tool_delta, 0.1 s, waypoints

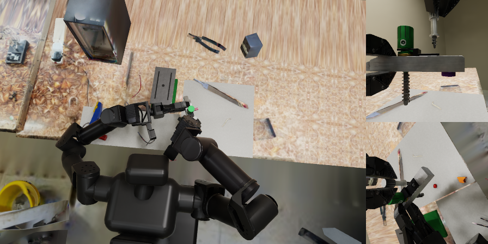R 48 1155 341, 19 87 46, -83 -11 54, 17. L 20 1245 438, 97 9 22, -11 99 5, 26. Camera 1445, 0 96 28, 100 0 0

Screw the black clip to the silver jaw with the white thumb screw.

R501502505499497501483 L500501500500500500474
